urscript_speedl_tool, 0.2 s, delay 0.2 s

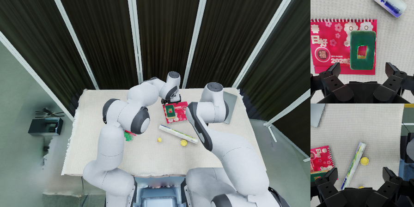R 268 922 467, 2 100 -3, 0 -3 -100, 85. L 110 1103 711, 0 100 -1, -98 0 -18, 85. Camera 1227, -1 84 55, 100 1 0

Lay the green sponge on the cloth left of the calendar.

speedl(in_tool([0.000, 0.000, 0.000, 0.00, 0.00, 0.00]), a=5) # right
rq_move(0) # right
speedl(in_tool([0.030, -0.009, 0.171, 0.01, -0.02, 0.10]), a=5) # left
rq_move(0) # left
